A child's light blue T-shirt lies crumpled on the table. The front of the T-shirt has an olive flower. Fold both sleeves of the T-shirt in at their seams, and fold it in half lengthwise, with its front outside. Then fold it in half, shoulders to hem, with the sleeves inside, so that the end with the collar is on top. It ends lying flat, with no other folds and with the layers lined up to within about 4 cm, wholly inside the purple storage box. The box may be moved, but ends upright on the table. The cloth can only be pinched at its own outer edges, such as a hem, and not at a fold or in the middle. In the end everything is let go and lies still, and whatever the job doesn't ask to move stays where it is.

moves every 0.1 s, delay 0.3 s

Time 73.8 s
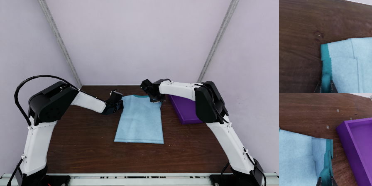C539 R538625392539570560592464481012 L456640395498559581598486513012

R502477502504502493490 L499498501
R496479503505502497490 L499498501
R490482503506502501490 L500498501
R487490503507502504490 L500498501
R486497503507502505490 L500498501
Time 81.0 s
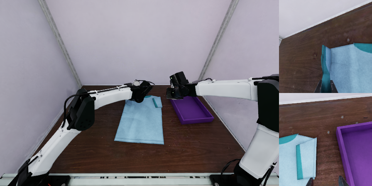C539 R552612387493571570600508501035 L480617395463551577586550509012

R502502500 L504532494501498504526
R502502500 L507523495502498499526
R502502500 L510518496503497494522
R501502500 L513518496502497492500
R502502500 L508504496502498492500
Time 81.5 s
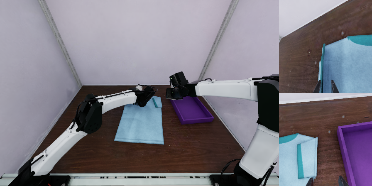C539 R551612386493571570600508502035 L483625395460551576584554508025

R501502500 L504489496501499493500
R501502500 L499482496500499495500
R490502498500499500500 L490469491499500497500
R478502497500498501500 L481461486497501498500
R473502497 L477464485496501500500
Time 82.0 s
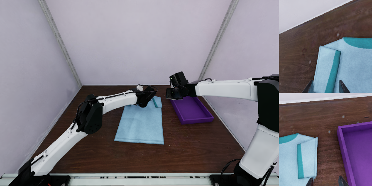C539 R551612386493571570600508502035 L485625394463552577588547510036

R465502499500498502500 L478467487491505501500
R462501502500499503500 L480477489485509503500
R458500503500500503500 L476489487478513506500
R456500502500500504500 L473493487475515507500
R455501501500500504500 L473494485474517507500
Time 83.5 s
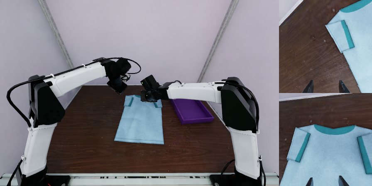C539 R508613381476569568597520514035 L466601384493587549581533452036

R460515499499504503500 L475500474483525486500
R463520499499505503500 L475500474485525483500
R464525499499505503500 L476499475488524480500
R466529499499505503500 L476498475491524478500
R467531500499505503500 L477496476494523476500
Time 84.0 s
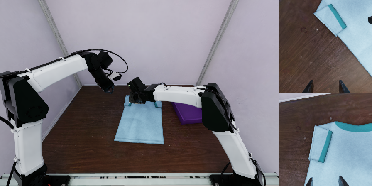C539 R488616380471568567595526515035 L452598378516594529568511427036

R468532500499505503500 L479495478499521474500
R469532500499505503500 L480494480502520472500
R480523501499505502500 L481494481507518471500
R492515501499504500500 L482492485510516470500
R502506502500504499500 L492493489509512477500
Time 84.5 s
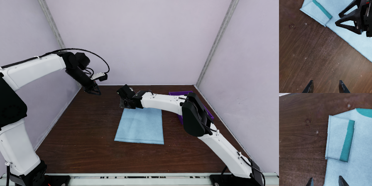C539 R473626379468567567594532513035 L438597371542589517552491415036

R504499505501504499500 L495491492511510479500
R503498505502503500500 L496492494511509480500
R503498505501503500500 L494494492510508480500
R502501504 L495494495507506484500
R502501504 L496495496507504486500
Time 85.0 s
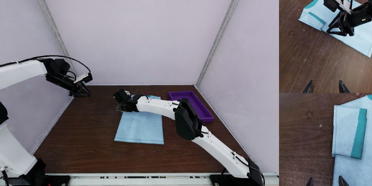C539 R469631378469568566594532511035 L428595367562576519542489410036

R501503503 L500495495506504487500
R502506501 L499496494505504487500
R502506501 L497495495505503488500
R502504500 L496497496504502488500
L497498495504502488500
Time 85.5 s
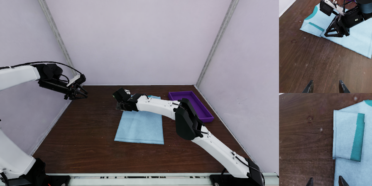C539 R469629379470567568594533509035 L424594365573564524535495407036

L499497495503503488500
L500496496502502490500
L503496497500502492500
L505498497499502493500
L505498497498502493500
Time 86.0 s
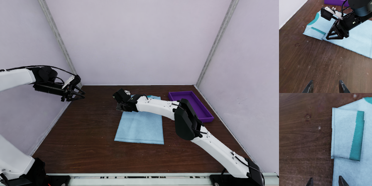C539 R469631379470568568594532509035 L421593364577557528534500406036

L505499497498502493500
L505499496497501493500
L504500497497501494500
L502502497496501495500
L501502498497500497500
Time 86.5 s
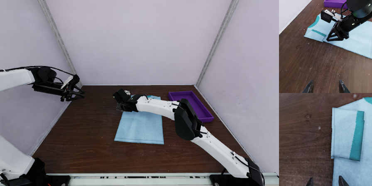C539 R469631379470568568594532509035 L421592364579554529533501406036

R499498501 L500503499497500498500
R499496501 L500504500
R499496501 L499505500
R498496500 L499503501
R498496500
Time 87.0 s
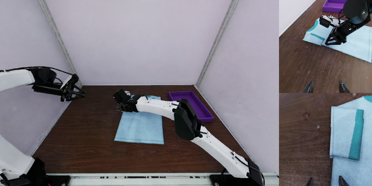C539 R470632379471568567594532509035 L422591363582550528532499405036

R498496500
R499496501
R499496501
R499496501
R498496500
R498497500
R498497500
R499496501
R499497501
R499498500
hold
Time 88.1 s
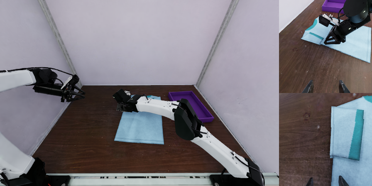C539 R469632379471568567594532509035 L422592363582551526532497405036

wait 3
R501509500
R501515501
R500520501
R501524499
R502528498
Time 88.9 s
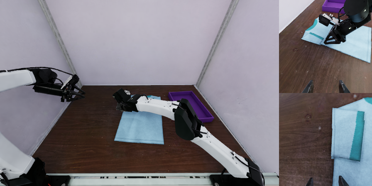C539 R469631379470567568594533509035 L422592363582550527532497405036

R503530498
R503529498
R502525498
R504526497499500498494
R507527497498500497494
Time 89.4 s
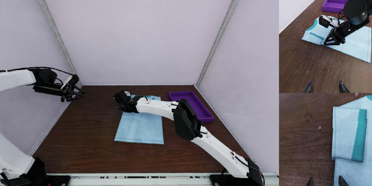C539 R469633379469566568594534510035 L422592363582550527532497405036

R508527497498500497488
R507520498499500498491
R504514499499500499472
R504511499500500499477
R503507500500500499489
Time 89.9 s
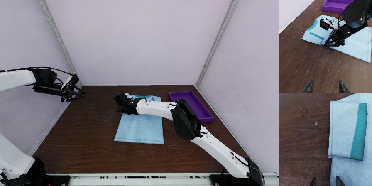C539 R469636379470567568594533509028 L422592363582551527532497405036

R503507500500500499489
R503507500500500499489
R503507500
R504506500
R504506499
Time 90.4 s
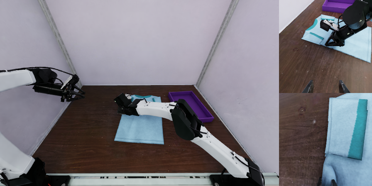C539 R470638379470567568594533509012 L422592363582551527532497405036

R505505499
R505505498498500497490
R505506498498500497490
R505505498498499497490
R505505498498499497490
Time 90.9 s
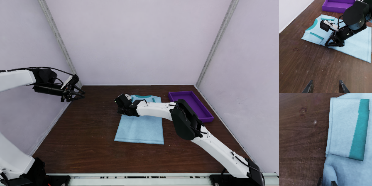C539 R469639379469565569593535510012 L422592363582551527532497405036

R505505498498500497490
R504505499
R503505499
R503504499
R503505499
R502504499
R501503500
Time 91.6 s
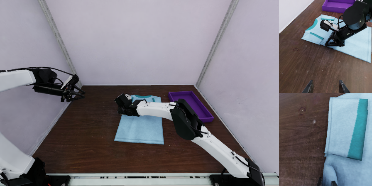C539 R470639379469566569594534510012 L422592363582551527532497405036

R501503500
R500503500
R499504500
R499504500
R499503500
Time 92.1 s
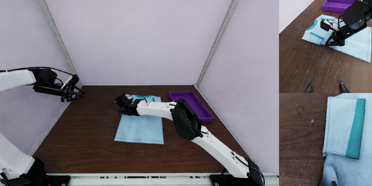C539 R470639379470567568594532509012 L422592363582551527532497405036

R499503500
R499503500
R499503500
R499503500
R499503500
R502481500500501505490
R506460500500503509490
R515439499500504510490
R521418499500506512490
R513420502502505512490
R502428503504504513490
R508427501505504514490
R520424498504504514490
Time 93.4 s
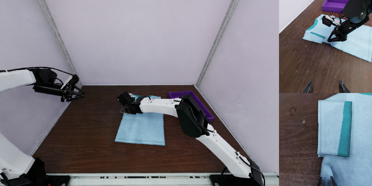C539 R477634377473571565595532505011 L422592363582551527532497405036

R518428498505504513490
R508428504507503514490
R513424505508504517490
R527427499506504518490
R540425498506504521490
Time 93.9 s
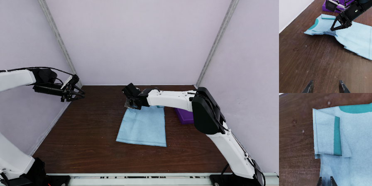C539 R485623376474572565594534500011 L422592363582551527532497405036

R525422504509503522490
R505428508511502521490
R503434506511501521490
R515450501508500519490
R528451497508500520490
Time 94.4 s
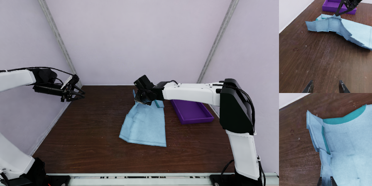C539 R500612375473571565592540494011 L422592363582551527532497405036

R533444502510501523490
R532442505512501524490
R527451505513500524490
R525462503512499523490
R522472503512498522490
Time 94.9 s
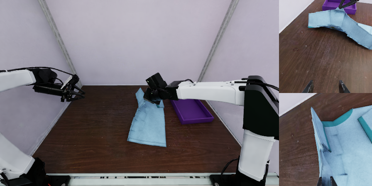C539 R513607374468569565587549491011 L422592363582551527532497405036

R520477504512498522490
R516480506513498522490
R514481506514498522490
R511483507515498523490
R510483508516498523490
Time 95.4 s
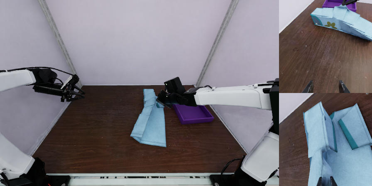C539 R530612372462565565580559488011 L422592363582551527532497405036

R507484509517497523490
R505485511517497522490
R502489512517497523490
R502497511515498524490
R501488510515498522526
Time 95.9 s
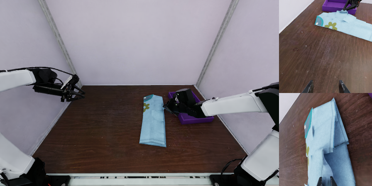C539 R541624370456561566573567486011 L422592363582551527532497405036

R499473510516498521526
R499459512516498519522
R504464509513499516500
R499452507511499511500
R493440505510499507500
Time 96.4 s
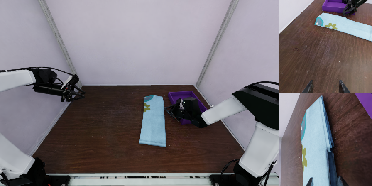C539 R547633370447551568560579488035 L422592363582551527532497405036

R489448503509501498500
R487455505510504490500
R487470507510505483500
R487484504509505478500
R492487505510505475500
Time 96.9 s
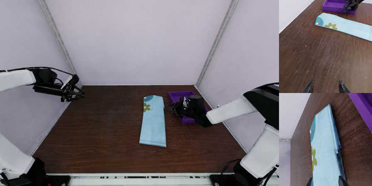C539 R549627370444545569554584489035 L422592363582551527532497405036

R494483507512505475500
R494480510513505475500
R493480510513504474500
R493482510513503474500
R493486509512503473500
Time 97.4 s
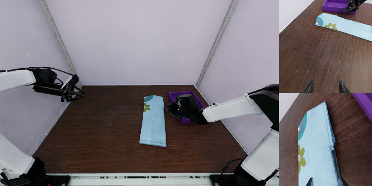C539 R546629368462560571576564487035 L422592363582551527532497405036

R494489508511502473500
R494489507511502473500
R495483508511502481500
R494482509512502483500
R494482509512501483500
